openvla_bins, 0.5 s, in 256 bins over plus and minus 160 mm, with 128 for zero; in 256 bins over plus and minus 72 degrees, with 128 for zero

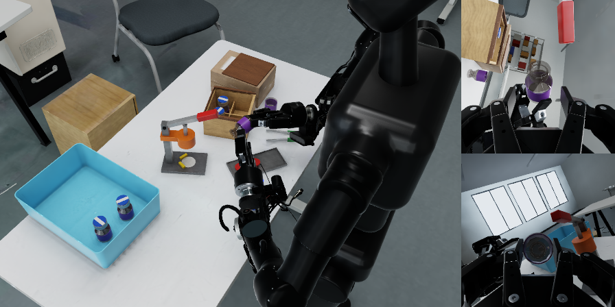R 56 -90 1240, -91 16 -38, -41 -31 86, 42. L 36 -41 1214, -7 -82 57, -26 -53 -80, 61. Camera 1068, 1 -66 -75

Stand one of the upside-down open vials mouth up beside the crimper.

128 128 128 128 128 128 106 127 108 142 128 128 127 17
